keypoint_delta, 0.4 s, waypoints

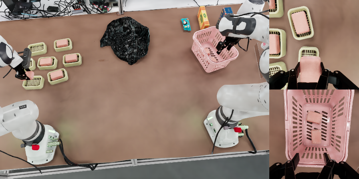R 520 926 718, -1 100 -1, 92 2 40, 68. L -682 990 600, 5 100 -3, 11 -4 -99, 54. Camera 1116, -2 90 45, 100 2 0

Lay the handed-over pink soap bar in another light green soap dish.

R507504510507501504498499503 L492493505483503548494497467
